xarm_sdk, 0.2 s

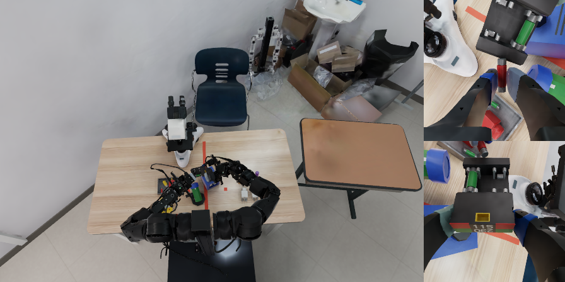R 343 3 173, 25 75 -61, 72 28 63, 54. L 316 86 157, 71 -39 -59, -68 -60 -42, 9. Camera -182 -38 1380, 51 0 -86, -4 -100 -2
right.set_servo_cartesian([342.6, 2.5, 173.1, 134.0, -28.3, 137.3])
right.set_gripper_position(460)
left.set_servo_cartesian([315.9, 85.9, 157.0, -144.6, -43.6, -74.8])
left.set_gripper_position(79)

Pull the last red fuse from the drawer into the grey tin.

right.set_servo_cartesian([342.4, 2.7, 173.3, 133.9, -28.4, 137.4])
right.set_gripper_position(108)
left.set_servo_cartesian([314.2, 100.2, 140.8, -152.4, -43.0, -61.4])
left.set_gripper_position(0)
